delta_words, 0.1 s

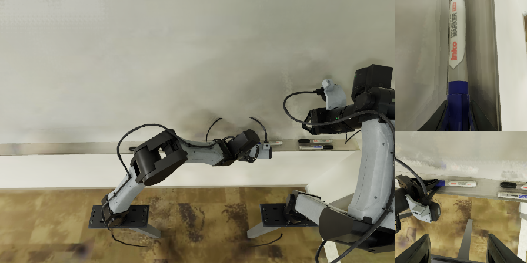R 326 560 338, -16 90 41, 99 12 11, 49. L 212 821 401, 60 63 49, 2 60 -80, 18. Camera 844, -2 87 49, 100 2 0

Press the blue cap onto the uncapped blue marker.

R right 5 up 7 away 8 tipaway 2 ccw 1 tipright 2 open 1 L right 7 down 3 near 2 tipnear 1 cw 1 tipright 2 close 18
